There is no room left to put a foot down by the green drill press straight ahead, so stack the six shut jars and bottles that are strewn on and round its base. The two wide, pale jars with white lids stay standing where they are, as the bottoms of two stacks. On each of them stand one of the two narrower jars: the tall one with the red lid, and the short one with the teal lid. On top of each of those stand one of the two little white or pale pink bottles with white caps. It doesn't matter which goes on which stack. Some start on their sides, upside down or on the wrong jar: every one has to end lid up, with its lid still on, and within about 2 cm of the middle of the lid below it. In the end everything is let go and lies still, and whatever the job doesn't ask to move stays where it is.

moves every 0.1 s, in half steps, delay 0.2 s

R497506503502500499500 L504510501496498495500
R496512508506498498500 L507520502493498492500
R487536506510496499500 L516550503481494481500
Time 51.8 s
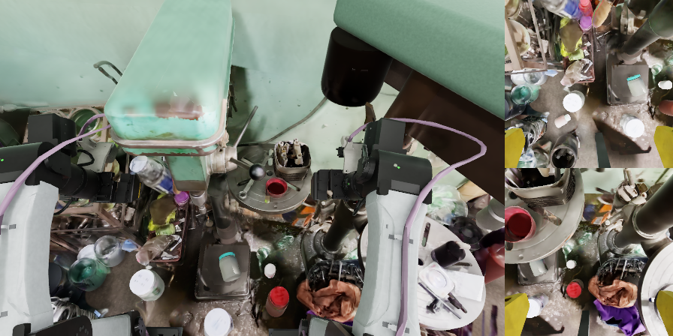C551 R554626335500587549600501497094 L421629334501590544600499499095

R477552506514494497500 L523576505471492472500
R461576499518490496500 L530606507459488461500
R456588501522490497500 L534622507453486455500
R453602499525490498500 L541630507451484451500
R453604504527490499500 L541632507451480449500
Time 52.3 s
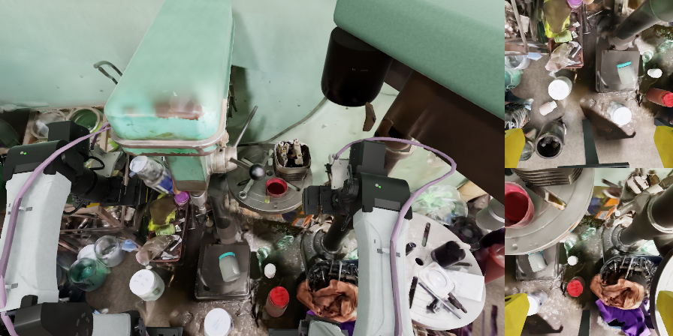C551 R550640332498588548600501502094 L424641335511595529599487504095

R452604508529490498500 L539628508451478451500
R453604510532490500500 L538626512454476453500
R451604513532490501500 L539626510454476453500
R450604515534490505500 L541628507454474453500
R449600524532490508500 L541626503454474453500
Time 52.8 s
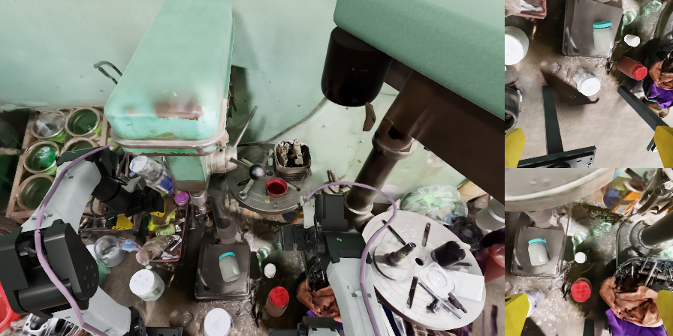C551 R538669325492585552599501513094 L430669335536593496591465523095

R447598529533490510500 L543626502454472454500
R445590538528490514500 L540610499458474459500
R445584542524490515500 L535594496462476464500
R448576550520492516500 L525562493472480474500
R446570553519492519500 L518538492478484480500
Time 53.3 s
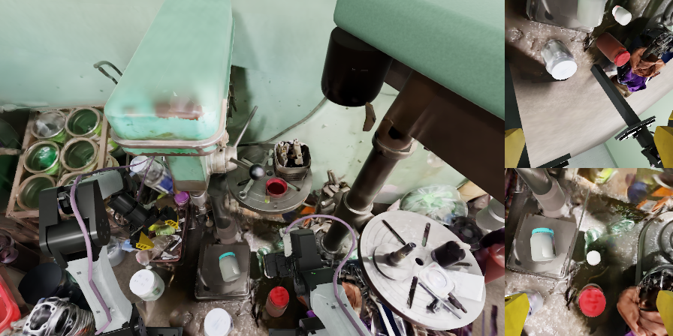C551 R529698322484582554597503524094 L436696335560576475576456547095

R446560557520492521500 L513512494487488488500
R442550565523492524500 L511500494490490489500
R441548563526490525500 L508496493490492491500
R443550560524490527500 L507496491488494491500
R442556558526492525500 L507496489489494493500
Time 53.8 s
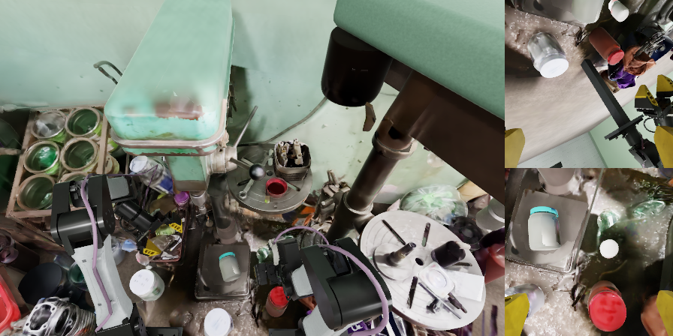C551 R522722322478586546596510528094 L438703335566570473571454554095

R441562561526496525500 L507496489489494493500
R428578544522500514500 L507494489489494493500
R421590528514504504500 L505494490490496495500
R405584512512508487500 L506496492492498496500
R401578503510516475500 L502496495
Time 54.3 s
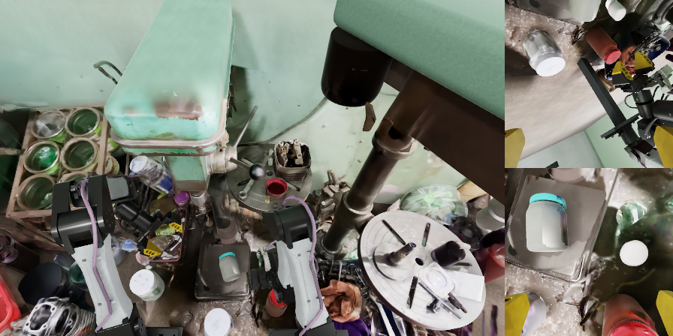C551 R513743324470585544593516532094 L439703335568568473568454556095

R408560496512520473500
R426558488508522474500
R466548487505522479500
R490538489502520482500
R516526490499518485500
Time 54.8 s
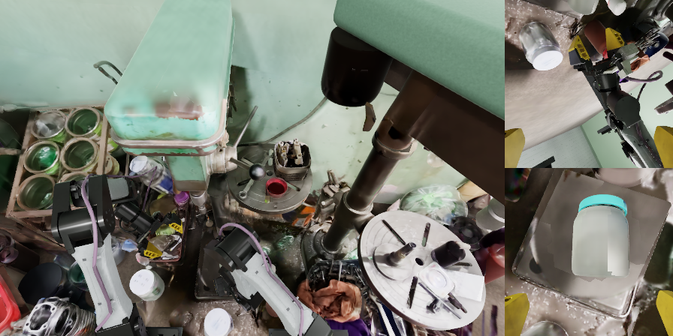C551 R485756324473583549592507538094 L439703334569566472567454558095

R523518494500514489500
R521512495499510492500
R520512495500506494500
R517510494500504494500
R515510495500504494500
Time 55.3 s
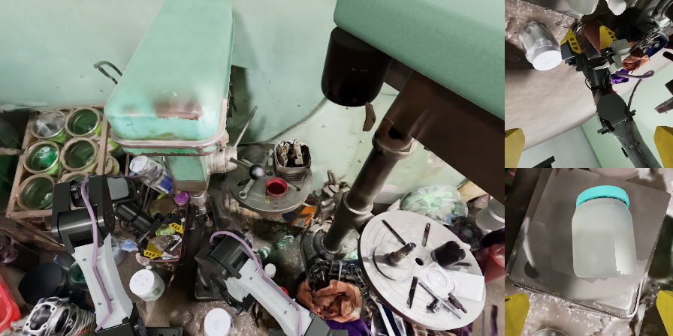C551 R484759323480584551595503532094 L439703334569566472567454558095

R513508495501504496500
R508504497
hold
hold
hold
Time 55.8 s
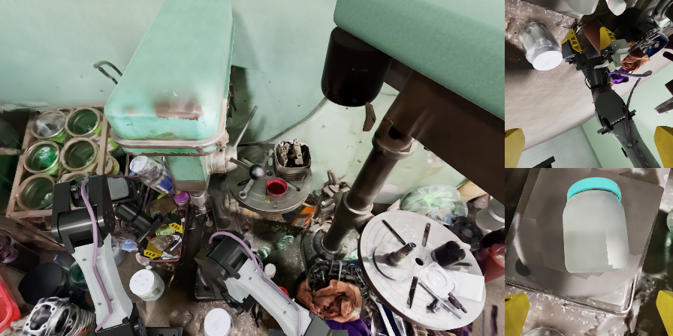C551 R486760322483584551595501530094 L439703334569566472567454558095

hold
R499508504499496498500
R500516511499494498500
R498538526497492499500
R498556537497492497500
R496566544497494499500
R492566543497494499500
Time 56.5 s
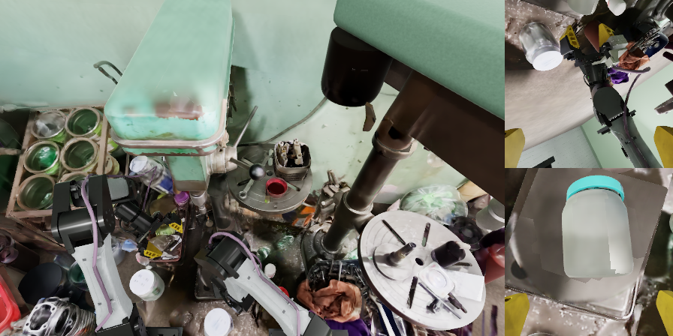C551 R485763324484584551595500531094 L439703334569566472567454558095

R490556531498492501500
R490546525496494501500
R495530517496494501500
R496520512496494501500
R498512507
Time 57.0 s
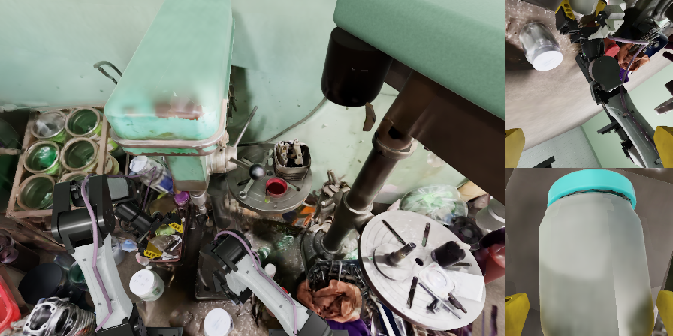C551 R484775332484584552595499530094 L439703334569566472567454558095

R501508502
R503506501
R503504501
R503504501496496501460
R502504499496496501460
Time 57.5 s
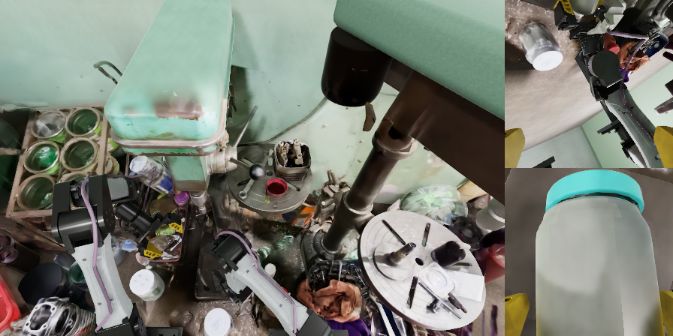C551 R483776333483584552595500531094 L439703334569566472567454558095

R500504500498498501460
R499504498498498501460
R499504498498498501460
R501498497
R501492497
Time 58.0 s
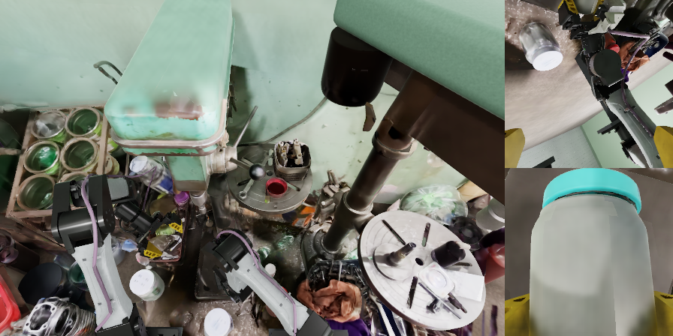C551 R484777334483584552595500532077 L439703334569566472567454558095

R501468496
R497444497
R478400497506490504490
R447358512517482513490
R404328527533468527490
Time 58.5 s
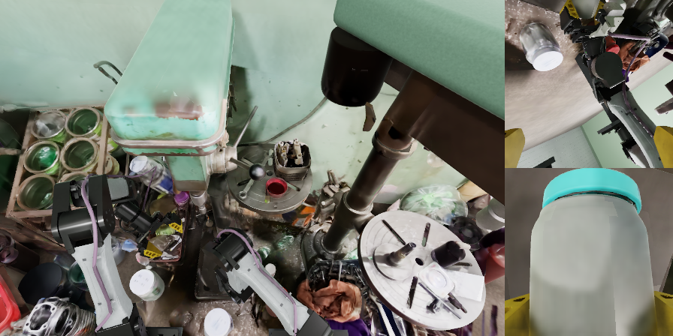C551 R486775330484587547594499533077 L439703334569566472567454558095

R373318530544458535490
R361322521549448542490
R367326508549444542490
R376328503549444542490
R376324503549444544490
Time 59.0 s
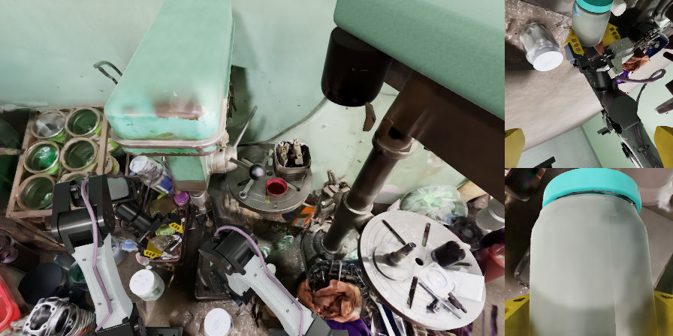C551 R478753326468581549585501553077 L439703334569566472567454558095

R382328507547448545490
R389336509545454544490
R412360514539466539490
R429382514533476533490
R443404513525486529490
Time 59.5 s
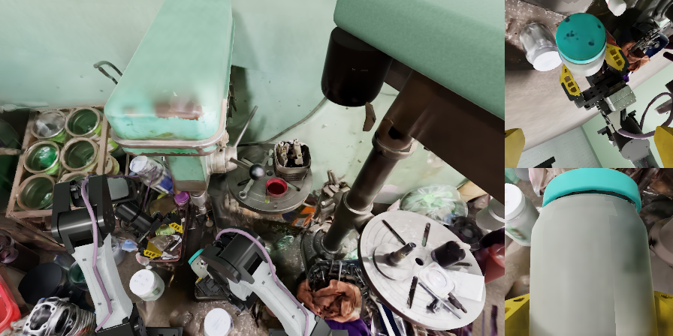C551 R465735323443568547565501576077 L439703334569566472567454558095

R450416515522492526490
R453418518520494527490
R453418518520496527490
R453418518520496527490
R454418520520498527490
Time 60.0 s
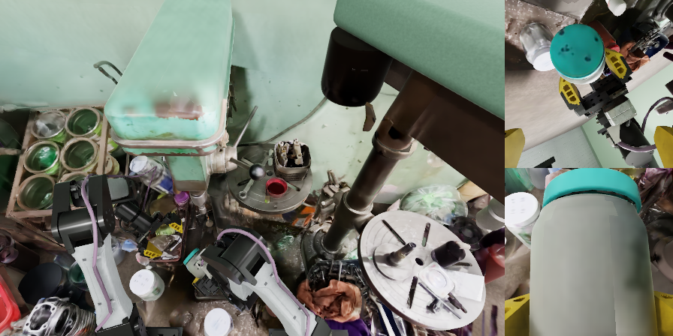C551 R463732322439565545559499580077 L439703334569566472567454558095

R455422522520498527490
R464436519517498524490
R477458514512500515490
R490480508505500509490
R495492504
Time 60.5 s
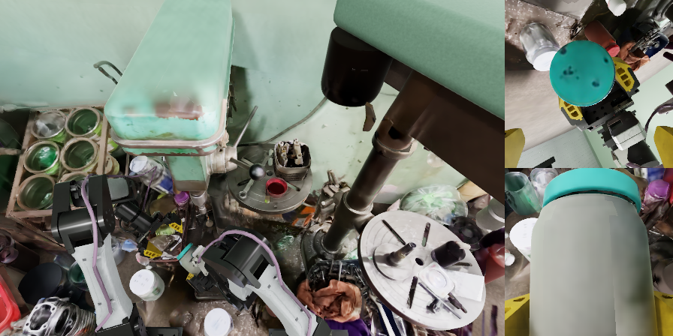C551 R458724324433556549558499581077 L439703334569566472567454558095

R498496501
hold
hold
hold
hold
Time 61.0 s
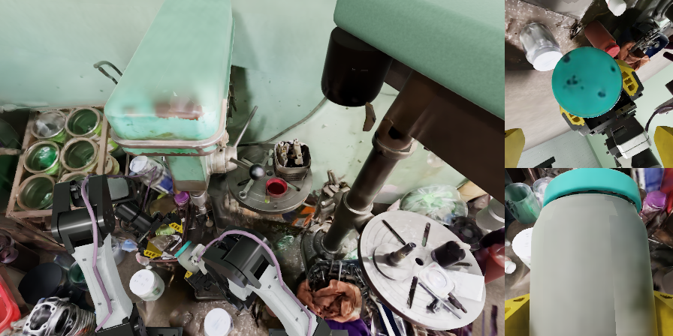C551 R457722325431553550558499581077 L439703334569566472567454558095

L507510502
L512522504499504498500
L532544500
L549564494496504495500
L567572481496504495500
L575568472495500493500
L567554473495498493500
L554544479498496494500
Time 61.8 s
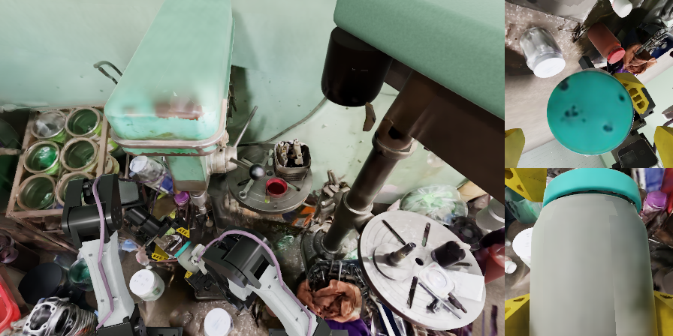C551 R457722325431553549558499582077 L445711333568567469570455556095

L541532484496496495500
L532522482494496494500
L523514486494496494500
L517508488494496494500
L516506486494496494500
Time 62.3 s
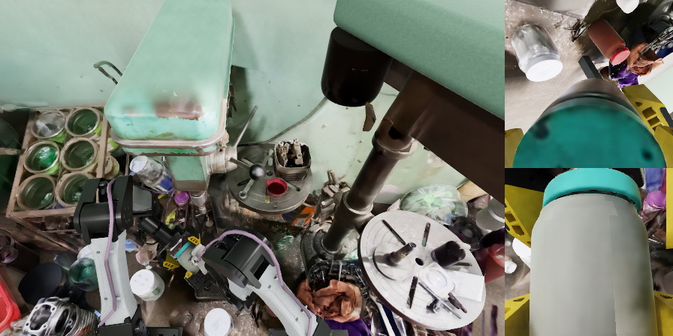C551 R457722325431553549558499582077 L452717329568566468570455556095

L516504486494498494500
L514504487494498494500
L514504487494498494500
L512504487494498496460
L509502490497500497460
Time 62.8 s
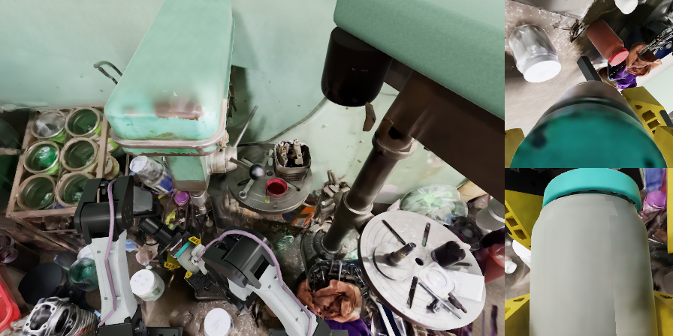C551 R457722325431553549558499582077 L453718329569565468569455557095

L505500496499500498460
L504500499500500500460
L502500499500500500460
L502500499500500500460
hold
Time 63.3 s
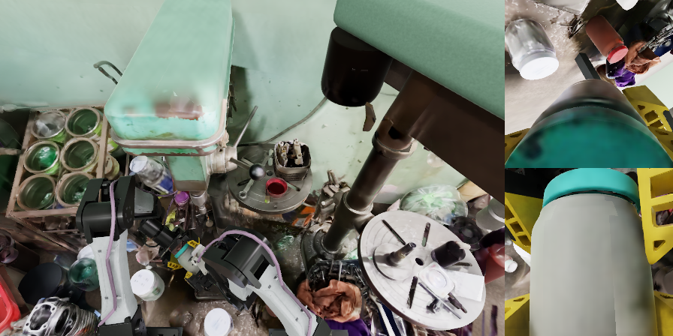C551 R457722325431553549558500582077 L454718328570564468568455558075

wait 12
R499498503500500500518
R497498503500500500519
R497498503500500500517
R509514495 L496494499
R523536486492500488500 L494494500
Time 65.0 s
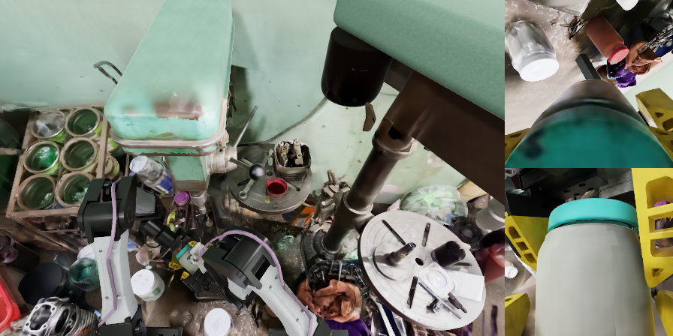C551 R455719326429549550558500582093 L455719328569564467569455557075

R524538485492500488500 L494494500
R522536484492500488500 L488500502
R518534485494500489500 L479506505498502501490
R522522484495500491500 L452528527504502505490
R526508483496500495500 L430550548510502511490
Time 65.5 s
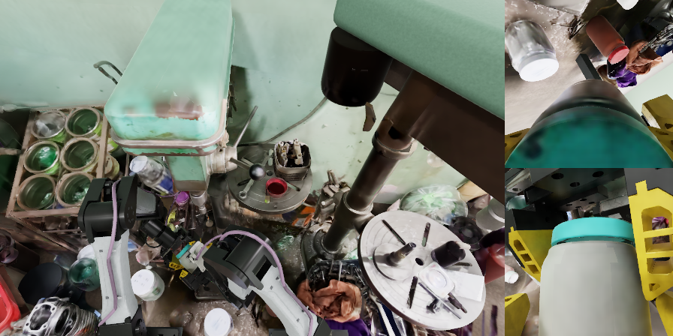C551 R455718326429549550558500582094 L455719328569564467569455557075

R546484467498500494500 L392564555530500532490
R560462458499500496500 L366568553548498551490
R583458446499498485500 L356552531557498567490
R595462444498498475500 L352534526567498576490
R597508449493494449500 L353512528571498583490
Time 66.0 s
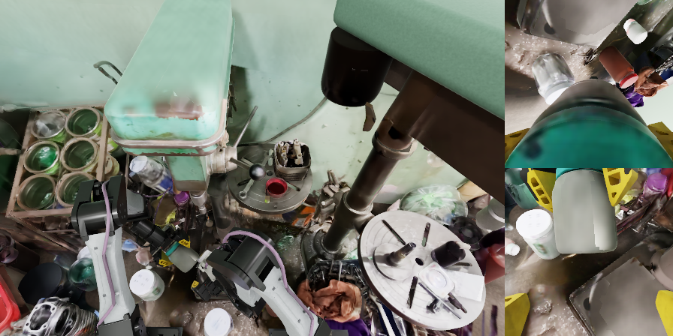C551 R467722318434559547558500582094 L440730333562575477571458557075

R599554457489490426500 L349504536575498588490
R593584468484488412500 L349504536573498589490
R596596466481484403500 L349504534571496589490
R593588468478482400500 L353506534564496586490
R593578470476480400500 L358504535559496583490
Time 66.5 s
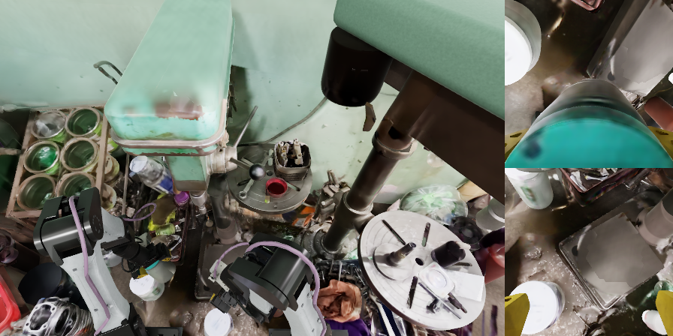C551 R483725310455580540553488584094 L421734324527596504583474549075

R601576467472478395500 L373502538551496573490
R612572463467478393500 L386502538543498563490
R618562463462478390500 L412502533530498549490
R618550467459476394500 L433500526521500537490
R620538475452478398500 L444490532519500531490
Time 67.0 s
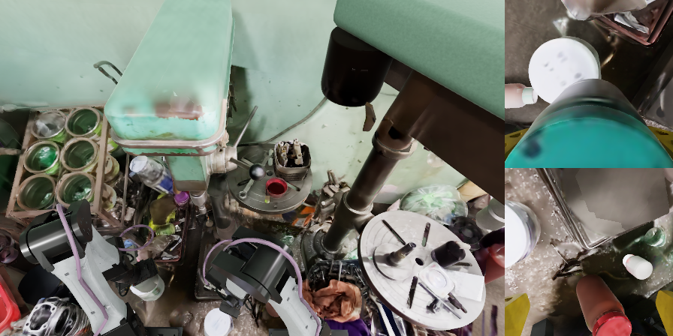C551 R494740307502597524535477591094 L407740317498598521586491549075

R621526483445480403500 L449486537518500528490
R616512493444484418500 L452484538517500526490
R611500502444490431500 L454484537517500524490
R587490499455492450500 L457484534514500523490
R563490497466492463500 L458484532514500523490
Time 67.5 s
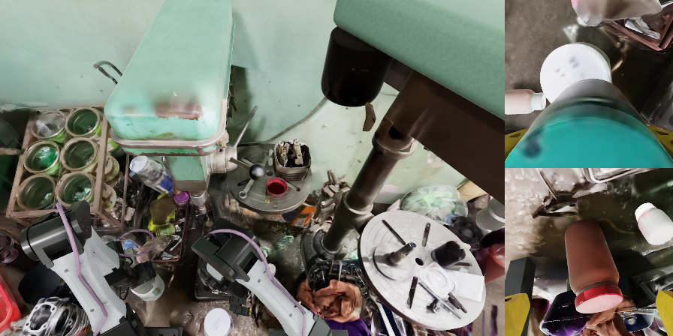C551 R508752308547588502518488598094 L405742317493597524587494549075

R545484489474490473500 L460486531514500521490
R535482484480490479500 L467486528514500516490
R530480483483492483500 L476488523512500511490
R528480482486494484500 L485492518509500507490
R526482484487494486500 L492494513506500504490
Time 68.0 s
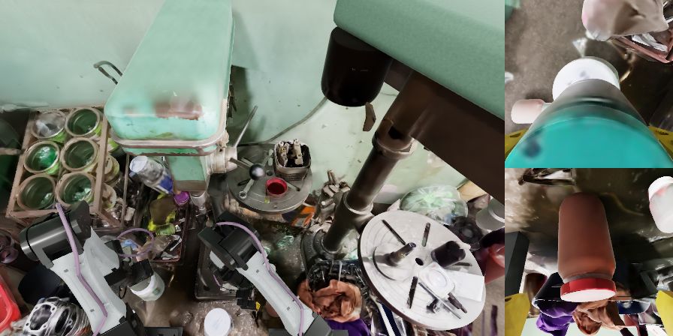C551 R514754310557582493516497599094 L401741319486595527587499549075

R526482484487494486500 L498496507
R523484486489496487500
R517488488490496491500
R512492492494498494500
R507496495
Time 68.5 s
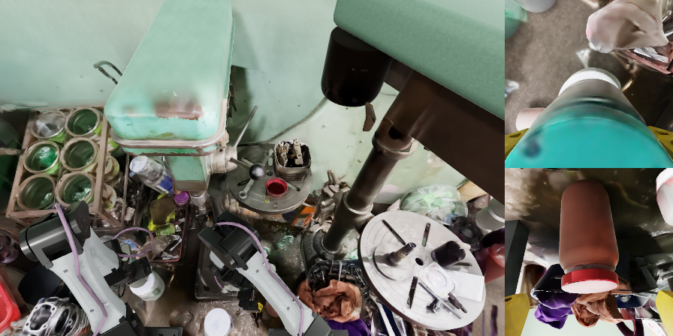C551 R516752309561579491514501599094 L399740321484594530587500549075

R504498499
hold
hold
hold
R503514503503500503500 L496504506503500501490
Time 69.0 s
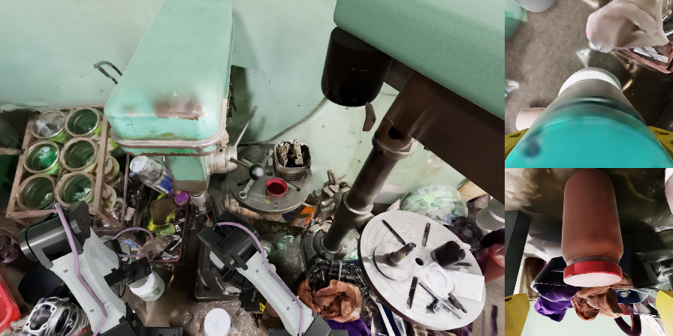C551 R517751308563577489513503599094 L399740321484594530587500549075

R507526508504500505500 L493510511
R525550506505498507500 L492524513
R541568503505498507500 L494536513504500501490
R552576497504498505500 L493540511
R552576497504498505500 L497536510503500501490
R540564499504496505500 L495524510
R529554505506496506500 L494514513
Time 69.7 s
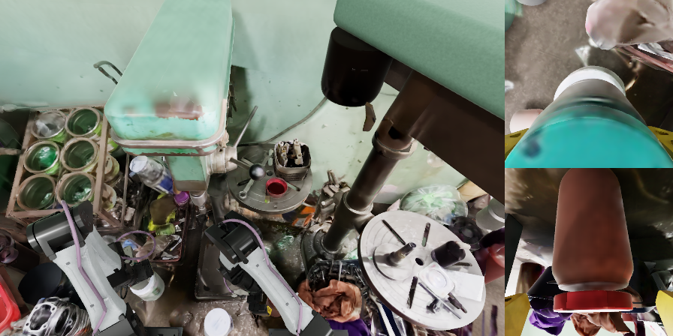C551 R525761307563577488514504599094 L400746320484595529587500549075

R517538507506496504500 L493506511
R512526504503498503500 L496504508
R504514505 L498504505
R498508507 L499504504
R494506508506498504500 L499504503499500498507
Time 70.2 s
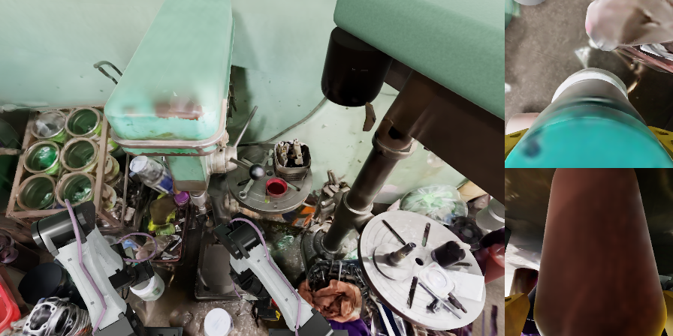C551 R532769305563576487514505599094 L399748321484594530587500549075

R494506508506498504500
R494506506506500504500
R496504506
R497502503
hold
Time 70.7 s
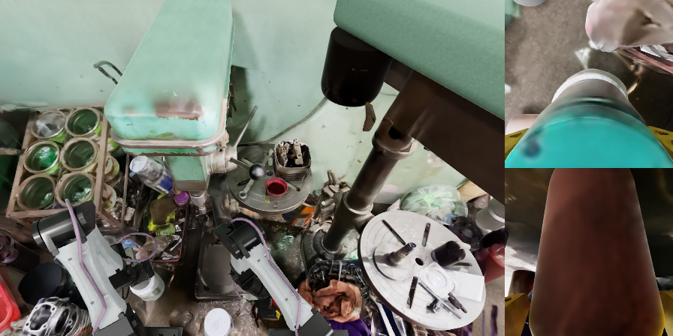C551 R532770306562577488514504599094 L399748321483594530587500549075

hold
R498498501500500500460 L500500500500500500520
R499498503500500500460 L500500500500500500520
R498498501500500500460 L504500494500500500513
R498500501500500500460 L510502486
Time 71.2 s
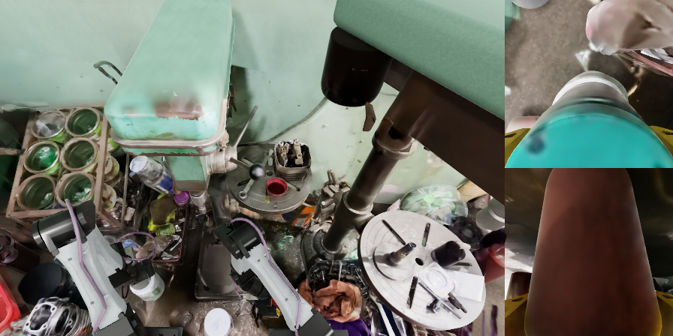C551 R532770306562577489513503599079 L398748323483594531587500549088

R496500501500500500460 L510504486
L508504487
R497490499 L507498485495500498500
R499482498 L507492485
R502450493495504498490 L512474481495500498500
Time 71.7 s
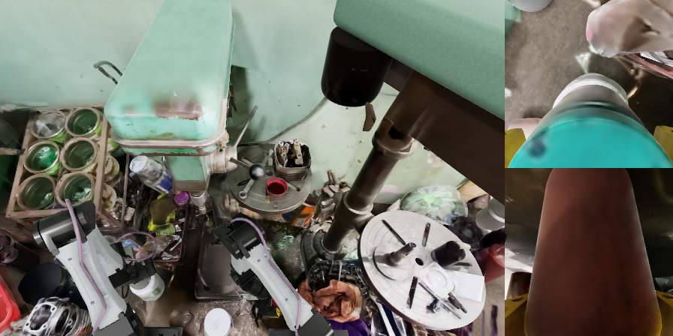C551 R532770306562577489513503599079 L398748322483594531587500549094

R506418487492506494490 L515456476494500496500
R483376476491516486490 L514434474495500498500
R462350464492528477490 L515422471495500498500
R434344451497542467490 L517416469495496498500
R421342437498550458490 L515412463495494498500
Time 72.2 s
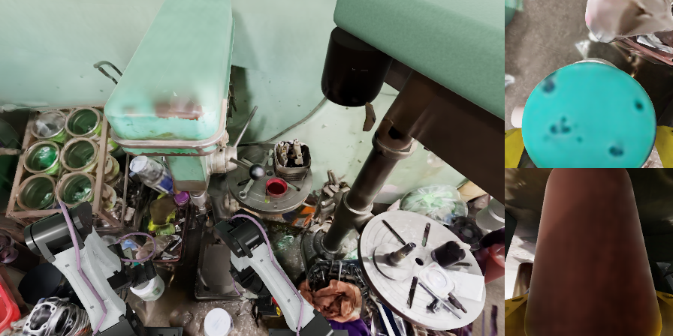C551 R531760305562577486517504598079 L401742318484595529587500549094

R409348428501560455490 L485428457501462497485
R408346424503568454490 L455444450509434497485
R396352420502574463490 L433478436508410493491
R385360419502578474490 L426498435510402492500
R369392423501580496490 L424510440511400496500
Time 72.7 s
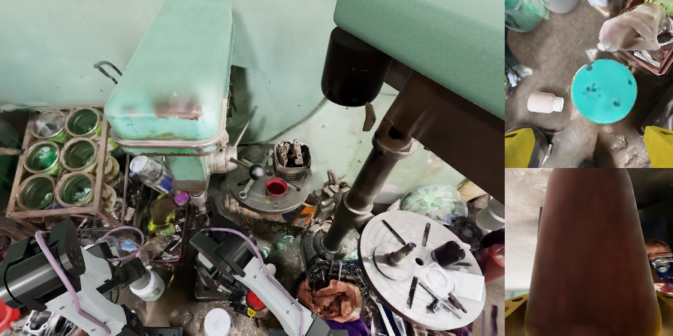C551 R509740299565571472543496590079 L398726313478593531577497564080

R357420425500580513490 L423520442512398498500
R373450434499572522490 L425530443511396502500
R389470443498562524490 L422536451513394506500
R422478459498546518490 L426550458512394511500
R446478472498532513490 L431562460513394512500
